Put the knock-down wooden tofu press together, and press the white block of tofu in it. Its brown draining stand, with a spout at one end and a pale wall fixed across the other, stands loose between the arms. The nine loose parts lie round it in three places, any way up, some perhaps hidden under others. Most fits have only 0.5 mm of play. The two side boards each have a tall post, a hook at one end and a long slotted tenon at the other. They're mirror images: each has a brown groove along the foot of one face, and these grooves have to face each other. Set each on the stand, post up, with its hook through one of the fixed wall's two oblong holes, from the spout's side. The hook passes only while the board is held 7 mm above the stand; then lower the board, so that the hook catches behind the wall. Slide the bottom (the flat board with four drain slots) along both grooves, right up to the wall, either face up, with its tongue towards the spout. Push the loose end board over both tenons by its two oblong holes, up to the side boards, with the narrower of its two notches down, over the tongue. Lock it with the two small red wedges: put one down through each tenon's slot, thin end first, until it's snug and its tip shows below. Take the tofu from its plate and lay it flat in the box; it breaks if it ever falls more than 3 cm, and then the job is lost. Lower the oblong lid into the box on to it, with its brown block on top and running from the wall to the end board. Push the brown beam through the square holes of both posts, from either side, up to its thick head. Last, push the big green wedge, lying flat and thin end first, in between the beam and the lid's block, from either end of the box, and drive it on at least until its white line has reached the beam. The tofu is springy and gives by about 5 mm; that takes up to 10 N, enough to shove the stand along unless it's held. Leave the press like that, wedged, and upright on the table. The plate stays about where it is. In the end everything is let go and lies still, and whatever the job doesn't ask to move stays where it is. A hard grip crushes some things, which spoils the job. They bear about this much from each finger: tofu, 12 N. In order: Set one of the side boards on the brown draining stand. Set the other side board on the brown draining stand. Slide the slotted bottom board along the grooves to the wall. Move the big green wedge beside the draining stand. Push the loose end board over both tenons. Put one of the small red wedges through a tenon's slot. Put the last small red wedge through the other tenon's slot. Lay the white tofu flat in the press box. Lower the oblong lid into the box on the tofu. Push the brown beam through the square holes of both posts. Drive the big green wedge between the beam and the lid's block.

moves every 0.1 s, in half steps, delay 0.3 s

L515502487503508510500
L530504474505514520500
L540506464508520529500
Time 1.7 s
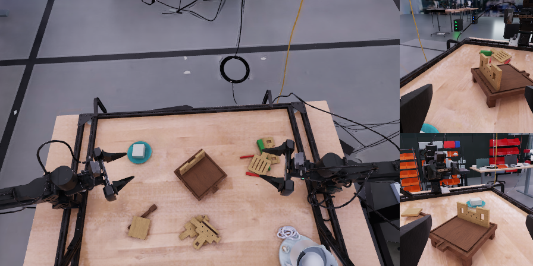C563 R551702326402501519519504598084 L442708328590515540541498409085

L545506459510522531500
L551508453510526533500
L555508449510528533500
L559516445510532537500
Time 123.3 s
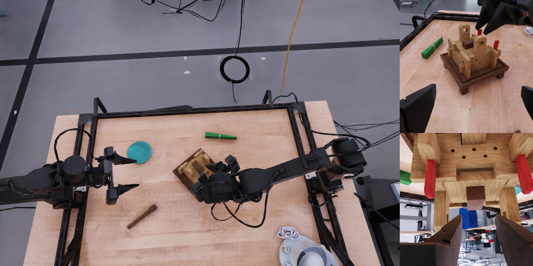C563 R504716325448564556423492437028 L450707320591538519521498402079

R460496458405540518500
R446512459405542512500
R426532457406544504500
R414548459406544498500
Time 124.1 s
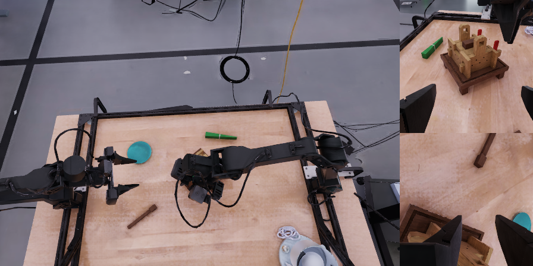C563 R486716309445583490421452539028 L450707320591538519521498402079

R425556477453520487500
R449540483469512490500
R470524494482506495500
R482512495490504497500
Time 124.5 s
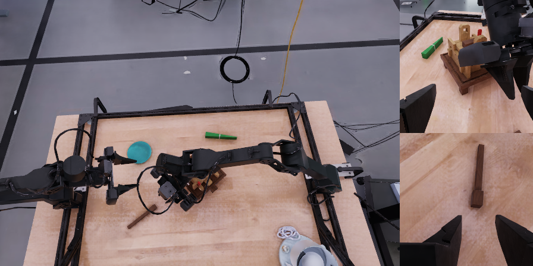C563 R466731303447576464432486572028 L450707320591538519521498402079

R488510497494504498500
R486510497494504498500
R492508498
hold
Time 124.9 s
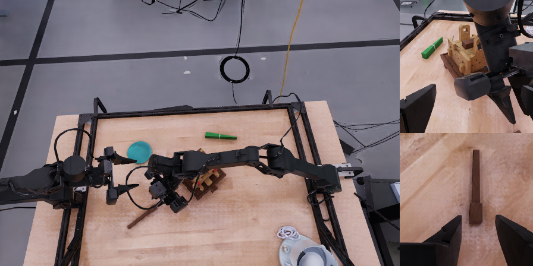C563 R460736301447573457435497576028 L450707320591538519521498402079

hold
hold
R494518496
R489536489
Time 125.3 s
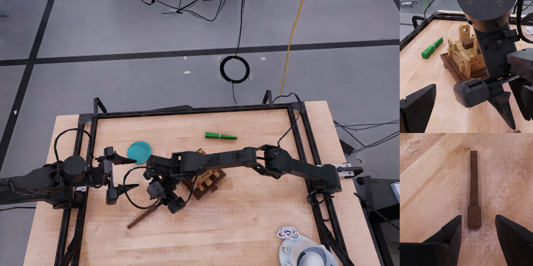C563 R459737301447573457436500577028 L450707320591538519521498402079

R487542489500502500500
R487534487
R488524493
R490520495
R496516496498500498480
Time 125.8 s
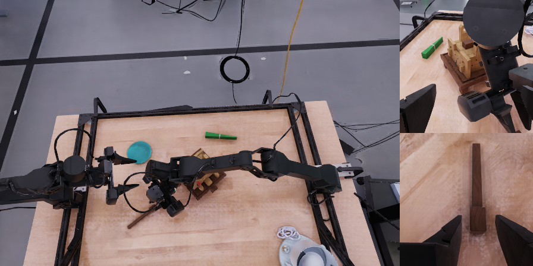C563 R457743299447573457436500577028 L450707320591538519521498402079

R502514500498500498480
R504514500500500498488
R506518500
R504516498
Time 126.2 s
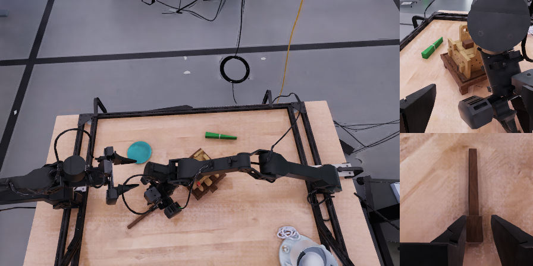C563 R455743298445572457437498577014 L450707320591538519521498402079

R504516498
R504512500
R504488502
R502458498
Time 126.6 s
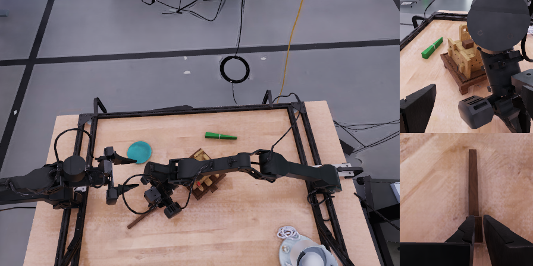C563 R455743298445572457437498578006 L450707320591538519521498402079

R500450500
R496442500
R496454498
R496474502
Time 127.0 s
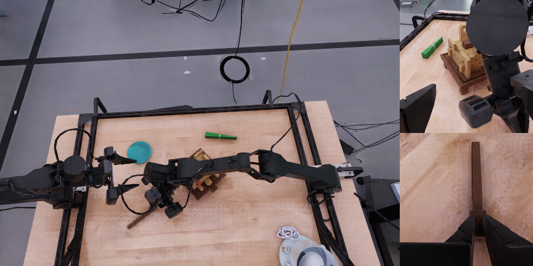C563 R457743298448574457437501578006 L450707320591538519521498402079

R496484500
R494480502
R496480500
R494480502
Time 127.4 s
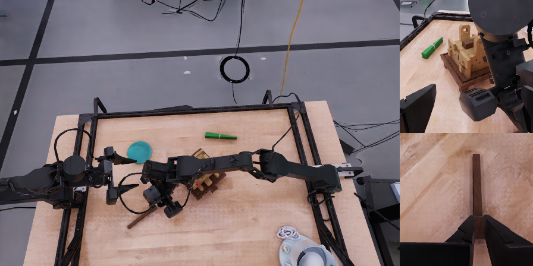C563 R457739298448574457437501577006 L450707320591538519521498402079

R498486500
R498494500
R500496500
hold
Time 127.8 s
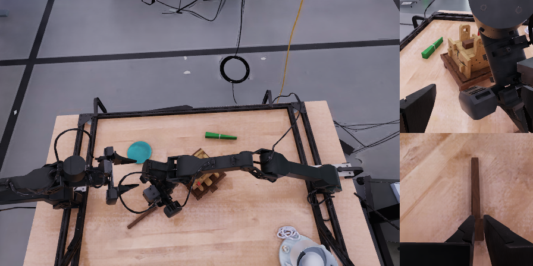C563 R456737298447573457437500577006 L450707320591538519521498402079

hold
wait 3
R511506511500502500520
R525516522500502500520
R521516517500502498513
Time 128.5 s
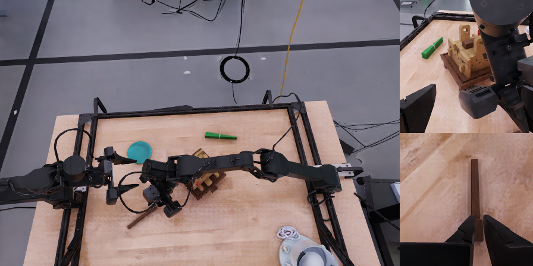C563 R456737298447573457437500577006 L450707320591538519521498402079

R508506506
hold
hold
hold
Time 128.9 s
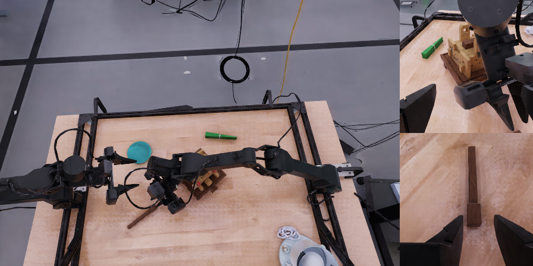C563 R459739301447573458438500578025 L450707320591538519521498402079

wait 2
R492518496
R487534487
R487542487
R489538491
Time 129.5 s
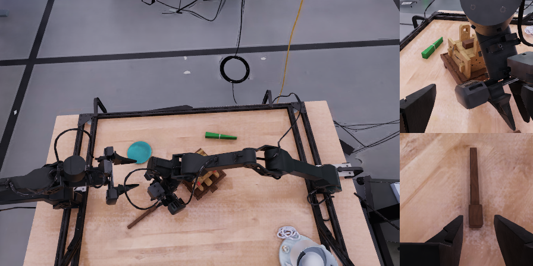C563 R459739301447573458438500578026 L450707320591538519521498402079

R488524493
R494526496
R498524498500500498482
R504522498498500498482
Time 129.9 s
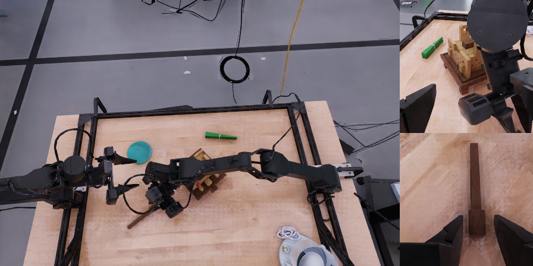C563 R456744299446573458438499578026 L450707320591538519521498402079

R506524498498498496489
R506524496
R506524498
R506524498
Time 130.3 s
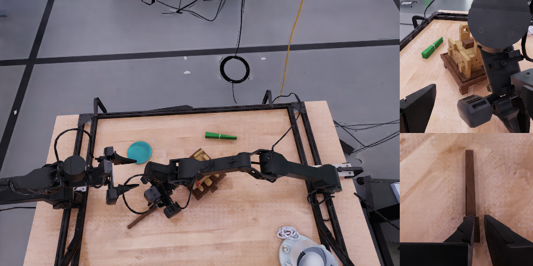C563 R455743299444571458438497579007 L450707320591538519521498402079

R504518498
R506496498
R506472500
R504460498
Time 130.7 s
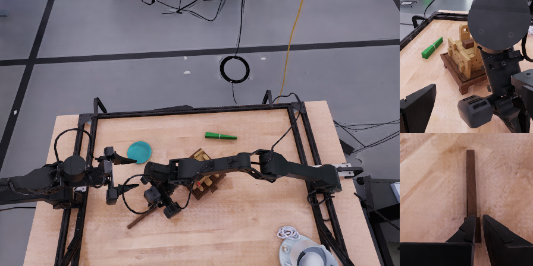C563 R455743299444571458438498578005 L450707320591538519521498402079

R500454500
R496458500
R496474502
R498484498
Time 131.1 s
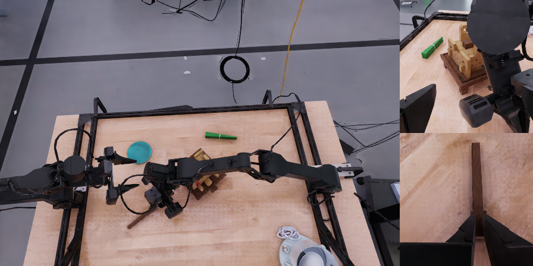C563 R457743298448574457438502578005 L450707320591538519521498402079

R496482500
R498486502
R496482502
R498486500
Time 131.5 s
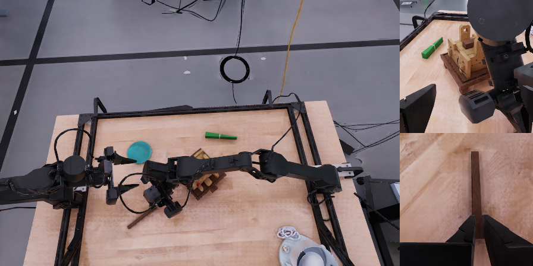C563 R456740298448574457437501578005 L450707320591538519521498402079

R498494500
hold
hold
hold
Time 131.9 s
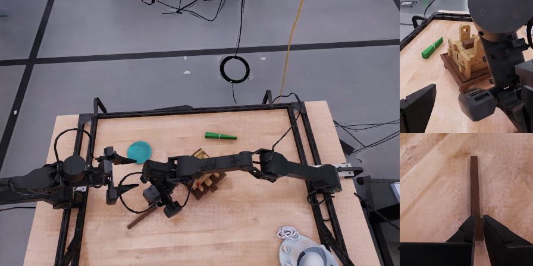C563 R456738298447573457437501578005 L450707320591538519521498402079

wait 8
R502488506496502500500
R503476514492504500500
R508448533484508501507 L499512490489500509491
R515426543476512501507 L497524478479500519491
R527410552470514498512 L497542452462494536476
R531400558468516498508 L494562436449490551481
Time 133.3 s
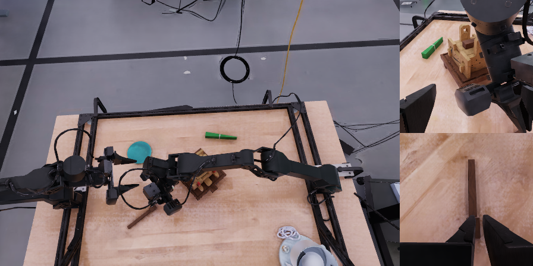C563 R456735300446571455439503579006 L450707320591538518521497402077

R539398558466516498511 L492572429454482559471
R543400557466514498507 L492574429462480562481
R549400553466512500509 L492572431480478559480
R553400551466512500506 L492566435489476555489
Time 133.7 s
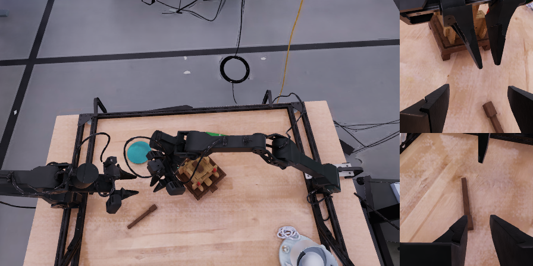C563 R461717311441562448448520583019 L448716310576564509530478407049

R561406548468510498500 L492560437501476548494
R563406546468510500500 L493558443507474543500
R554424533474508500500 L494540460508482529500
R545444525480506499500 L495524476507490516500
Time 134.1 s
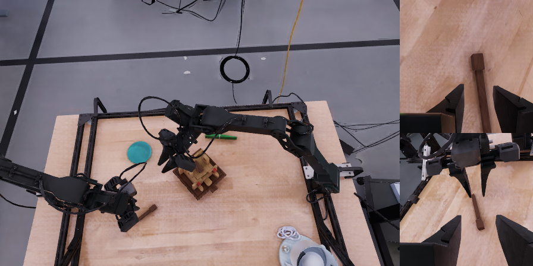C563 R471697322436549441456540580029 L446730297541591508552484416026

R527466514488504499500 L499512490506498506500
R516482507494502500500 L500506496
R510490503496500500500
R510490505
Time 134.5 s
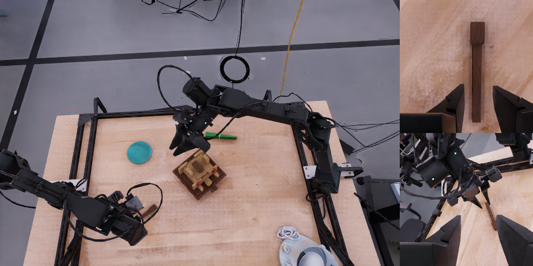C563 R481682329432538437460553575030 L445738289523596517563499422025

R506494502
hold
hold
hold
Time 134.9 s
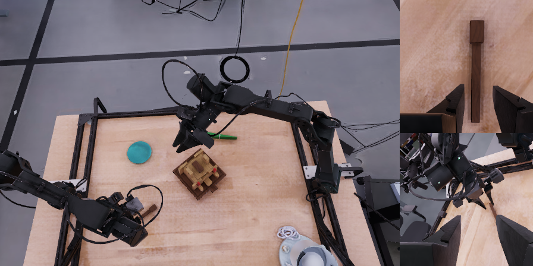C563 R483680330432537436461555574030 L445738289523596518563499423025

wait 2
L504520502
L508542504
L506550506
L506544504
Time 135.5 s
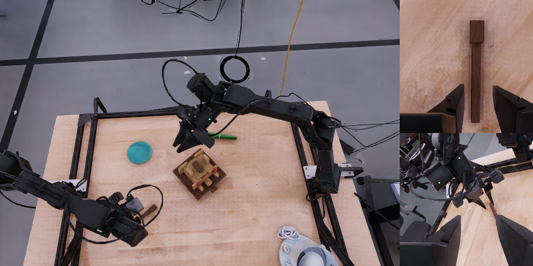C563 R483680330432537436461555574030 L445739289523596518563499423025

L504528502
L502514502
L500504502500500500476
L500502500500500500476
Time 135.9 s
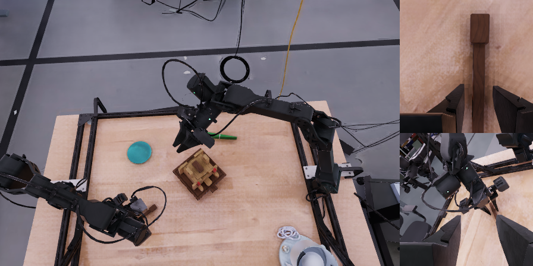C563 R483680330432537436460555574030 L446747290523596518563499422025

L500500498498500500487
L500500500500500500491
L500500500500500500491
L500500502500500500491
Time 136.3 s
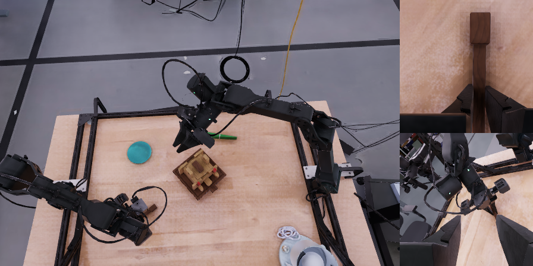C563 R483680330432537436460555574030 L446748290523596518563499422010

L498476500
L500452500
L500448500
L498456500
L500474500
L500492500
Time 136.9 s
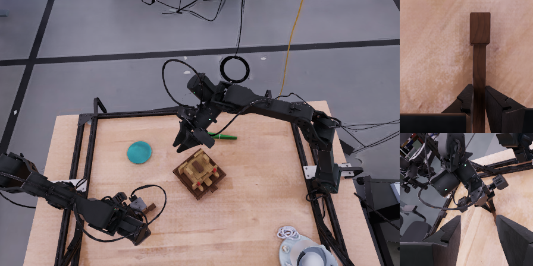C563 R483680330432537436460555574030 L446743290523596517563499422010

hold
hold
hold
hold
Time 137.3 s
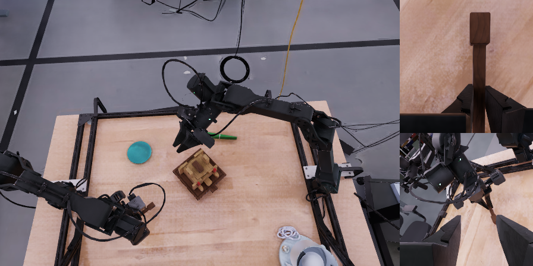C563 R483680330432537436460555574030 L446738290523596517563499422011

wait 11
L516490503496498492491
L532480506493498482491
L559458518488496465491
L577442525485496453491
L582420539487496445491
L575410547491496443491
L563400554497494444491
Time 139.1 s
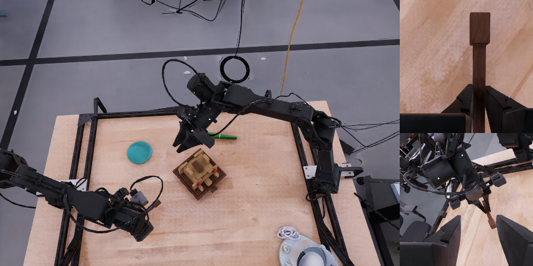C563 R483680330432537436460555574030 L452735292534593513564488424011

L555396559501492444491
L538394562505490446491
L528394562507492448491
L515418547508494462491
